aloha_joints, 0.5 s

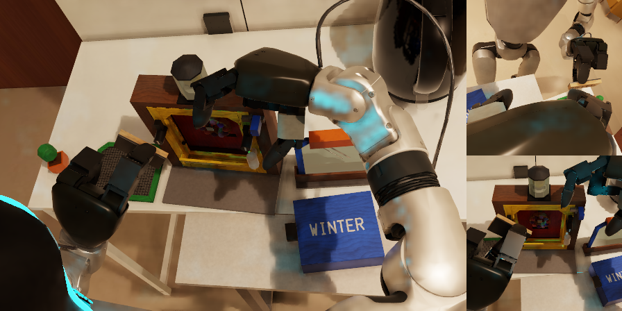R joints -62 -54 53 20 35 -37 37, 273 -43 251, -60 50 -62, 26 86 44, 78, tips -33 34 127, -33 123 124, -56 44 54. L joints -1 46 -48 -30 79 41 54, 257 78 215, 95 -27 -16, 0 -51 86, 39, tips 8 61 132, 5 108 135, 43 41 59. Camera 22 -196 708, 44 27 -86, 21 -96 -20
[-0.012, 0.801, -0.843, -0.517, 1.386, 0.719, 0.944, 0.39, 0.008, 0.061, 0.132, 0.005, 0.108, 0.135, 0.043, 0.041, 0.059, -1.087, -0.949, 0.916, 0.353, 0.612, -0.653, 0.646, 0.82, -0.033, 0.034, 0.127, -0.033, 0.123, 0.124, -0.056, 0.044, 0.054]

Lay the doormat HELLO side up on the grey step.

[-0.092, 0.789, -0.868, -0.487, 1.492, 0.679, 1.008, 0.00, 0.008, 0.061, 0.132, 0.005, 0.109, 0.135, 0.043, 0.041, 0.059, -1.185, -0.659, 0.899, 0.611, 0.691, -0.748, 0.749, 0.90, -0.033, 0.034, 0.127, -0.033, 0.123, 0.124, -0.056, 0.044, 0.054]
